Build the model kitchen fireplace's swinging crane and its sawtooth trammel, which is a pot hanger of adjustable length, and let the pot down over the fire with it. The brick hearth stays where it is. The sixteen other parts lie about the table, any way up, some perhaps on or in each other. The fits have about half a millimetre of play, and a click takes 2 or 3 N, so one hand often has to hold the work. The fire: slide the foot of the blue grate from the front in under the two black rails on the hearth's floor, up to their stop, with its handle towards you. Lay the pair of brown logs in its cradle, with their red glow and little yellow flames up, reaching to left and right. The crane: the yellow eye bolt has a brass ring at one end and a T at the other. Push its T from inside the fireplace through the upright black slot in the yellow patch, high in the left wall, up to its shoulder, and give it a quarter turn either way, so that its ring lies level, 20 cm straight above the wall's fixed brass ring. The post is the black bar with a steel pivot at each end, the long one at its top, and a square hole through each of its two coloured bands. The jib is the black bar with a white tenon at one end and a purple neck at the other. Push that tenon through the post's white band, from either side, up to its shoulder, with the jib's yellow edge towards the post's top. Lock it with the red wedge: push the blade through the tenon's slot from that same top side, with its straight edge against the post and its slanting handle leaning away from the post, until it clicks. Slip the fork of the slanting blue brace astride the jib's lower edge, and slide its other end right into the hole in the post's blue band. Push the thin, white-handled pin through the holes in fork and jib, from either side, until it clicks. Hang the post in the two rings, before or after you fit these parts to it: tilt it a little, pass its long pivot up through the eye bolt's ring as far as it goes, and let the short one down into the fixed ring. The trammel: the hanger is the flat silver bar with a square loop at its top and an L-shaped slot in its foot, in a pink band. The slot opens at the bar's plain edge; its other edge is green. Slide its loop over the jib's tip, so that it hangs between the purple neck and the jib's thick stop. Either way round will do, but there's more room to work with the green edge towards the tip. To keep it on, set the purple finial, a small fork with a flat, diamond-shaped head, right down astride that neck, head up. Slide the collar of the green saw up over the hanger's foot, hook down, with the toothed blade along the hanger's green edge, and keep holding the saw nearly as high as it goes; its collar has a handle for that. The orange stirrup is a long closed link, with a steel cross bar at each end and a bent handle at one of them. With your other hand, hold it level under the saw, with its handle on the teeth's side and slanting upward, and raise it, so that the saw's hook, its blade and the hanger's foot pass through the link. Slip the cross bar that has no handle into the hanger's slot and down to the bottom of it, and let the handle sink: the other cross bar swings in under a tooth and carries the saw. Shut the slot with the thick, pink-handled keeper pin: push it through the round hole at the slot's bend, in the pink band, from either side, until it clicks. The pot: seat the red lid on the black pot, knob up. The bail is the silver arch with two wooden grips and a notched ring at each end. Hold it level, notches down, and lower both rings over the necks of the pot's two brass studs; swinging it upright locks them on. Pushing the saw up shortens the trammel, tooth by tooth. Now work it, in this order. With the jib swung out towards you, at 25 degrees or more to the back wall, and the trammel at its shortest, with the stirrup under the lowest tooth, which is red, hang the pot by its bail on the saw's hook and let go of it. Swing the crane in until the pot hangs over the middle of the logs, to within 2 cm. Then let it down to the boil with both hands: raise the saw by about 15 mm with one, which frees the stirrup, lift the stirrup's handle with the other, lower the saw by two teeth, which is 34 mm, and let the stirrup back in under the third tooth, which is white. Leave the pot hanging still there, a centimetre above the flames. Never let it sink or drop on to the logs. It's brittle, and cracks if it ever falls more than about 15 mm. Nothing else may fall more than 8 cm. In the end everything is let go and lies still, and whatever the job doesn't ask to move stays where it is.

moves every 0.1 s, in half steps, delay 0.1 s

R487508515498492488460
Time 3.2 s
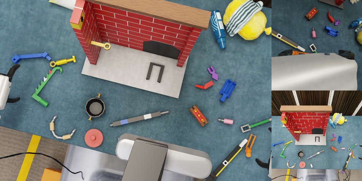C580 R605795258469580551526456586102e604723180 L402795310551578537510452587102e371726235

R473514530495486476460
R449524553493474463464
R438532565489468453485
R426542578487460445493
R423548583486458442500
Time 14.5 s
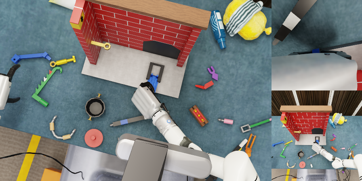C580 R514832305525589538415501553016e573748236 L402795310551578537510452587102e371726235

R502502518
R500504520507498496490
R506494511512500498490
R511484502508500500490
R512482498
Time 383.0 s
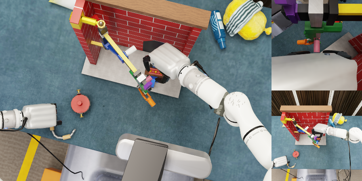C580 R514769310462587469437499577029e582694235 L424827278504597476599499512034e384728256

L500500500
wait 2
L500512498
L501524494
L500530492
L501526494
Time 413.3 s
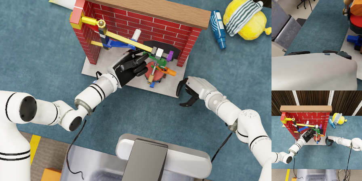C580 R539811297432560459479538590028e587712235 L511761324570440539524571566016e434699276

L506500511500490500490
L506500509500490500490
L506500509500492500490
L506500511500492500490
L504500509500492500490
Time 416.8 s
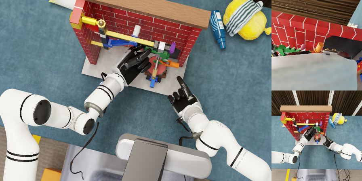C580 R536790312478494597515598510028e591725230 L513761328564440547516571569016e442699275

R488508511489530518500
R491506516492518512500
R492504522495510507500
R497502517498506502500
R497502505
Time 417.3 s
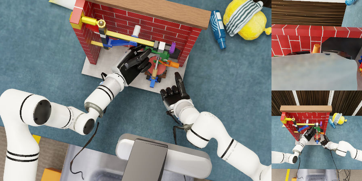C580 R534791315498500600504600501029e586728235 L513761328564440547516571569016e442699275

hold
hold
hold
R498500513 L500492500498500498490
R499500525 L500484500497500496490
R500500520 L500484502
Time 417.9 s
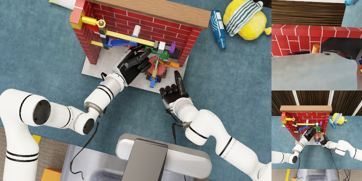C580 R534792317498500600504600500029e585728236 L513761328564440547516571568016e441699275

R499500516 L500490502
R497500517 L500496500
R498498519
R497498517
R499500515 L500496502
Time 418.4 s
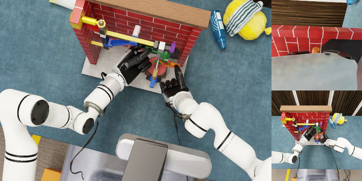C580 R534792321498500600504600500029e583728238 L513759328564440548516571568016e441698275

R499500515502500500500 L500496502
R499500515
R498500509
R499500504
hold
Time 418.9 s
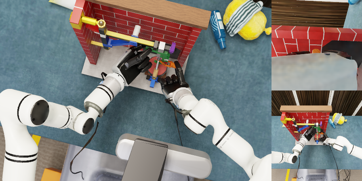C580 R534792324499499600505600501029e581728239 L513759328564440548517571568016e441698275

hold
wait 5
L500494500
L500488500
R505486497 L500490498
R509472496
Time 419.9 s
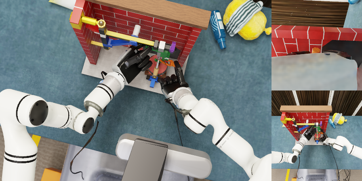C580 R534791324498499600504600501029e582728239 L513757329563439548517571569016e440697274

R512474500 L500504498
R512478500 L500504498
R512480498 L500504498
R512478500 L500504498
R510482500 L500504498
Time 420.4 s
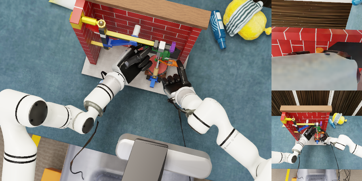C580 R535786324498499600504600501029e583725238 L513757329563439548517571569016e440696274

R510484498 L500504498
R510484498 L500504498
R510484498
R510484498
R506490499
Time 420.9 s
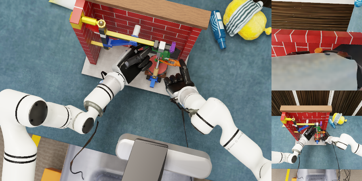C580 R537783323498499600504600501029e584723237 L513757328563439548517571568016e440696274

R504494501
R504498501
R504498501
R504498501
R504498501
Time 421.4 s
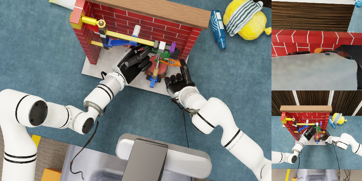C580 R537782323498499600504600501029e585722237 L513757328563439548517571568016e440696274

R504498501
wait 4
L500508500
L500516500498500502490
L500520502
L498520502
L498514502
L498512502
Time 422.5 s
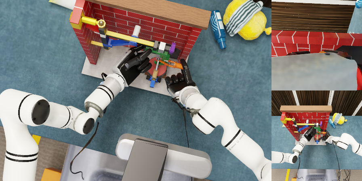C580 R538782323498499600504600501029e585722237 L513762328564441548516572567016e441699275

L500510502
L500514502
L500506502
L500506502
L500510502
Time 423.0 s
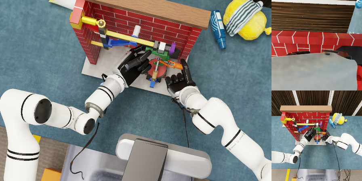C580 R538782323498499600505600501029e585722237 L513764328564440548516572568016e441702276

L498516502
L498514500
R496500499 L498510500
hold
hold
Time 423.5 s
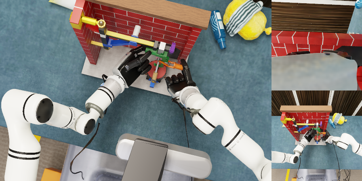C580 R538782323498499600505600501029e585722237 L513767328564440548516572568016e442704276

hold
hold
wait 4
R496512501
R490524502
R488534502
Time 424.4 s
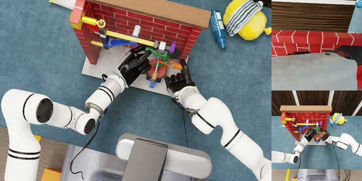C580 R537783323498499600504600501029e584722237 L513766328564440548516572568016e442704276

R488532502
R494520501
R494518501
R496518503
R496516501
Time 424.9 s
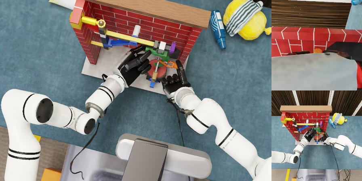C580 R535789324498499600504600501029e583726238 L513766328564440548516572568016e442704276

R498510502 L500506500
R500506502 L500510498
R500508502 L500514498502500500490
R500508500 L502516498
R500508500 L502516498
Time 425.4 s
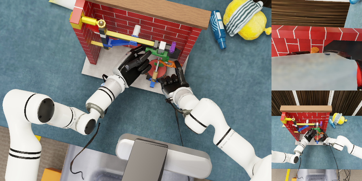C580 R534791324498499600504600501029e582727239 L513768329564440548516571568016e442705277

R500508500 L499514496
R500506500 L500510498
L500506498
hold
hold
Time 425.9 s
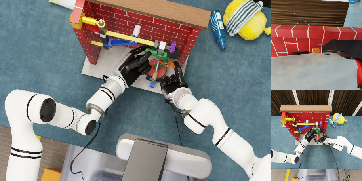C580 R534792324498499600504600501029e581728239 L513769328564439548516571569016e442708277

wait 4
L500502500500500502514
hold
hold
L500502500500500500494
L500500500500500500493
hold
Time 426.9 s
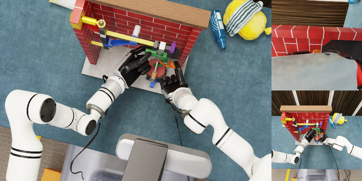C580 R534792324498499600504600501029e581728239 L513770328564440547516571569019e442708277

hold
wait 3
L500502498500500500511
L498502498500500500511
L497504496498500500514
L497506496498500500513
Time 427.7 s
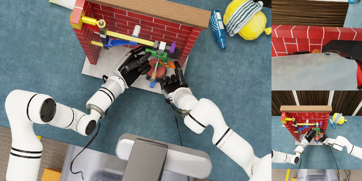C580 R534792324498499600504600501029e581728239 L513770328564440547516571569021e442708277

R500500500500500500508 L485516489500500500508
R500500500500500500508 L474526481
R500500482500500500506 L469534476
R500500461 L471530475
R503500444 L473518465
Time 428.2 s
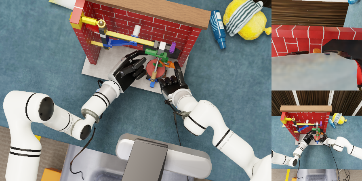C580 R534792322499499600504600501033e582728238 L508774325564439547516570569028e440712278

R505500442 L475510454
R506500440 L478504449
R508500439 L477504447
R509498441 L481504457
R509500441 L485504466
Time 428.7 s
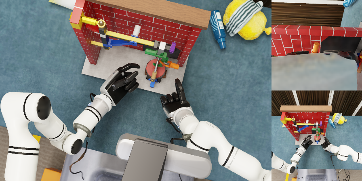C580 R535792308499499600504600501033e589729232 L502775314564439547516570569028e437715278

R507500454 L493502483
R507500464 L498502492
R505498483
R503498493
hold
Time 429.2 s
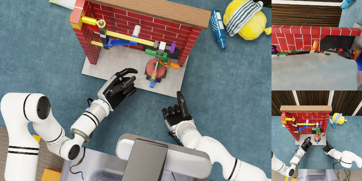C580 R536792299498499600504600501033e592729227 L501775311564440547516571569028e437717278

hold
hold
hold
hold
hold
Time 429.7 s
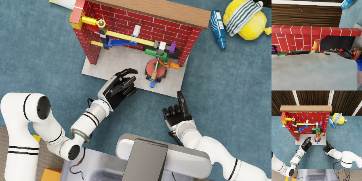C580 R536792299498499600504600501033e592729227 L501776311564440547516571569028e437717278

hold
hold
hold
hold
hold
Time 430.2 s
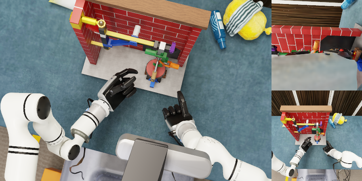C580 R536792299498499600504600501033e592729227 L501776311564440547516571569028e437717278

hold
hold
hold
hold
hold
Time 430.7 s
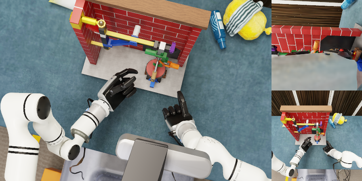C580 R536792299498499600504600501033e592729227 L501776311564440547516571569028e437717278

done
